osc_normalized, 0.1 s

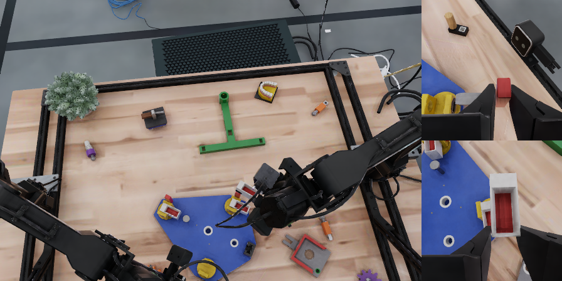R -65 -111 132, 24 46 -85, 77 -63 -13, 22. L -270 74 110, -35 -60 -72, -86 51 0, 10. Camera -247 8 884, 41 -3 -91, -10 -99 -2

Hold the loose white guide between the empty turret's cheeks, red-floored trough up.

[-0.127, 0.102, -0.030, 0.010, 0.019, 0.037, 0.73, 0.001, 0.005, -0.064, 0.001, 0.000, 0.004, 1.00]
